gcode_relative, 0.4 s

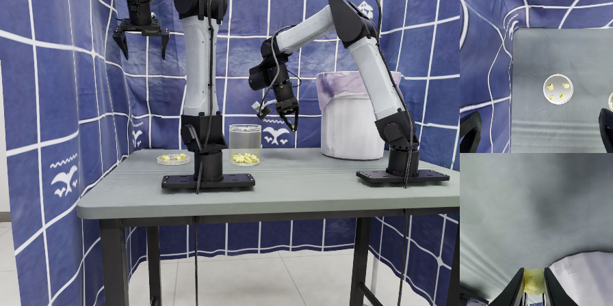R 280 -49 106, -6 -30 -95, 95 -31 4, 17. L 274 394 315, 48 -1 -88, 2 -100 2, 98. Camera -663 261 204, 98 -11 -19, -12 -99 1

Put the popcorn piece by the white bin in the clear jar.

T1 G91 G1 X-3.4 Y52.1 Z22.1 A6.0 B-1.9 C-6.3 S1.9
